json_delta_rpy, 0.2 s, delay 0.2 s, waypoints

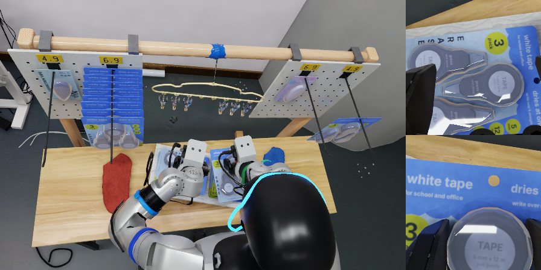R 287 -66 129, 60 13 -79, 24 -97 2, 46. L 275 64 139, 63 -15 -77, -22 -98 1, 63. Camera -5 194 939, 41 -19 -89, -4 -98 19

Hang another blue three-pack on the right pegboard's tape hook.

{"right": {"position": {"x": 1.9, "y": -2.1, "z": 2.0}, "rotation": {"roll": 0.5, "pitch": -0.7, "yaw": -0.3}, "grip": 0.34}, "left": {"position": {"x": 0.3, "y": 0.0, "z": 0.1}, "rotation": {"roll": 0.2, "pitch": -0.5, "yaw": 0.3}, "grip": 0.80}}
